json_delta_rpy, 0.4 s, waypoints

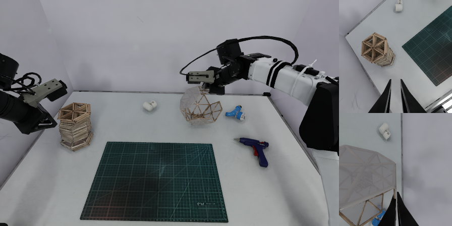R 551 -136 185, 59 38 -71, 77 -1 64, 2. L 292 357 213, 48 -20 -85, -61 -78 -16, 18. Camera -86 4 589, 76 0 -65, 2 -100 2

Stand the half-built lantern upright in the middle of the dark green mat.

{"right": {"position": {"x": 6.7, "y": 4.4, "z": 22.4}, "rotation": {"roll": 1.3, "pitch": -3.2, "yaw": 0.5}, "grip": 0.00}, "left": {"position": {"x": 0.2, "y": 0.0, "z": 0.1}, "rotation": {"roll": 0.0, "pitch": -0.1, "yaw": -0.1}, "grip": 0.21}}
